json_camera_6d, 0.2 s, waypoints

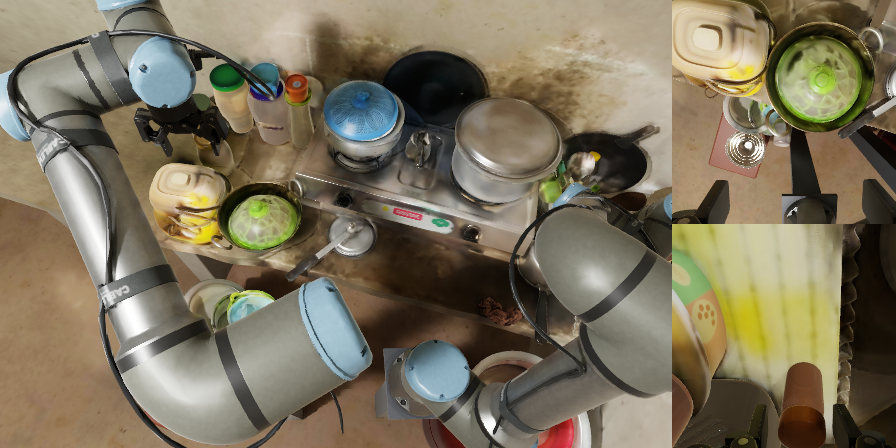R 743 30 1039, 25 21 95, -89 -32 31, 47. L -273 -137 775, 1 52 85, 100 -2 1, 87. Camera 1046, -1 -47 -88
{"right": {"position": [0.743, 0.030, 1.039], "rotation": [-0.372, 0.922, -0.107, -0.894, -0.325, 0.309], "gripper": 0.047}, "left": {"position": [-0.273, -0.137, 0.775], "rotation": [-0.024, -0.854, 0.520, 1.000, -0.024, 0.006], "gripper": 0.087}}

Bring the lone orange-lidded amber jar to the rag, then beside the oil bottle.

{"right": {"position": [0.737, 0.028, 1.023], "rotation": [-0.370, 0.923, -0.106, -0.894, -0.324, 0.309], "gripper": 0.047}, "left": {"position": [-0.273, -0.137, 0.775], "rotation": [-0.024, -0.854, 0.519, 1.000, -0.025, 0.005], "gripper": 0.087}}
